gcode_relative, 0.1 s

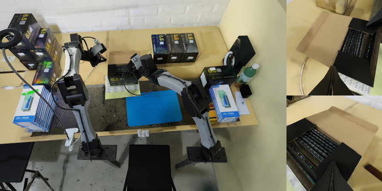R 485 121 119, 57 63 -53, 74 -67 0, 0. L 515 295 164, 37 -63 -68, -86 -51 0, 0. Camera -139 45 948, 47 1 -89, 2 -100 0

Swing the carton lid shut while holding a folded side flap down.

T1 G91 G1 X0.0 Y0.0 Z0.0 A0.0 B0.0 C0.0 S0.1
T2 G91 G1 X11.1 Y8.2 Z-8.7 A-3.1 B-1.8 C1.8 S0.0
